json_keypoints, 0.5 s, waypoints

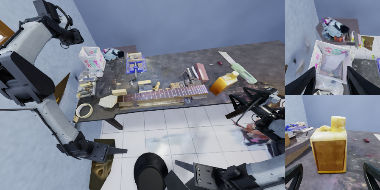R 401 -439 81, 81 58 -4, 58 -81 0, 97. L 553 506 257, 72 26 -64, 33 -94 0, 50. Camera 46 -13 564, 49 16 -86, 18 -98 -8
{"right": {"points": [303.4, -508.4, 86.3, 366.6, -390.9, 81.4, 435.0, -486.3, 81.2]}, "left": {"points": [466.9, 475.5, 333.8, 565.1, 473.5, 256.5, 541.7, 539.5, 256.7]}}

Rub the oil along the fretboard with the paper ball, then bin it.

{"done": true}
